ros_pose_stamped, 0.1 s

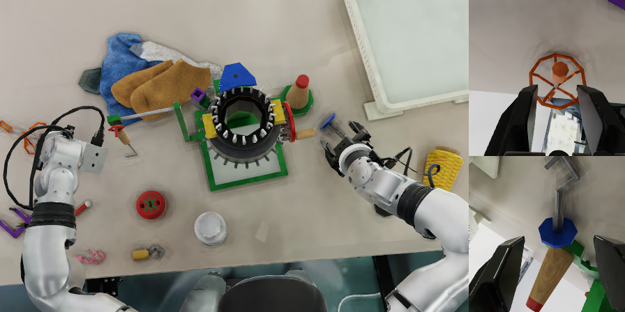R 361 -174 48, 70 8 -71, -57 66 -49, 55. L 362 375 67, 38 45 -81, -91 36 -22, 32. Camera 90 39 927, 26 -1 -96, -4 -100 0
right_pose: {position: {x: 0.3613, y: -0.1742, z: 0.0481}, orientation: {x: -0.395, y: 0.836, z: -0.120, w: 0.361}}
right_gripper: {position: 0.0553}
left_pose: {position: {x: 0.3618, y: 0.3751, z: 0.0672}, orientation: {x: -0.561, y: 0.768, z: 0.074, w: 0.301}}
left_gripper: {position: 0.0321}

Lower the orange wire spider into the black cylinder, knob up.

right_pose: {position: {x: 0.3614, y: -0.1743, z: 0.0483}, orientation: {x: -0.395, y: 0.836, z: -0.120, w: 0.361}}
right_gripper: {position: 0.0564}
left_pose: {position: {x: 0.3647, y: 0.3810, z: 0.0554}, orientation: {x: -0.558, y: 0.771, z: 0.076, w: 0.299}}
left_gripper: {position: 0.0314}
